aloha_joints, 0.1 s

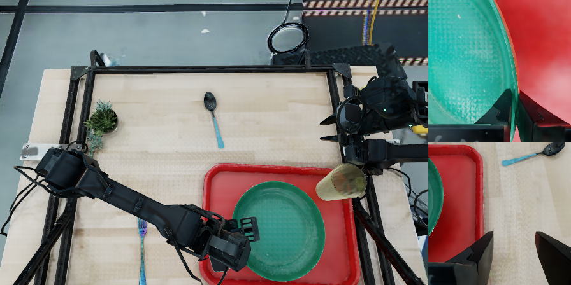R joints -13 42 55 -68 -1 -8, 40 -280 226, 12 59 -80, 99 -12 6, 36. L joints -25 130 113 -46 -15 63, -193 -53 106, 4 -49 -87, -9 87 -49, 2. Camera -211 3 859, 33 -1 -94, -2 -100 0
[-0.441, 2.265, 1.968, -0.804, -0.257, 1.095, 0.03, -0.226, 0.727, 0.961, -1.183, -0.017, -0.135, 0.45]

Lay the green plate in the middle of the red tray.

[-0.406, 2.364, 2.096, -0.770, -0.230, 1.223, 0.00, -0.226, 0.727, 0.961, -1.183, -0.017, -0.135, 0.45]
